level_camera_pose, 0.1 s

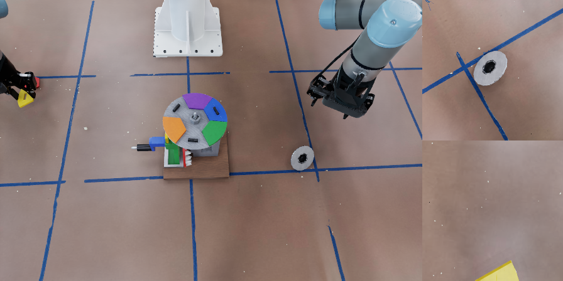R -571 750 508, 0 100 0, -99 0 -15, 47. L 353 626 398, 4 100 2, -89 3 46, 88. Camera 804, 4 90 43, 100 -4 0
R357688377500600500401500485047 L588656350504600502411503546088

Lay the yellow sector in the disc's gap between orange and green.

R357687377500600500401500485008 L588656350504600502411503546087
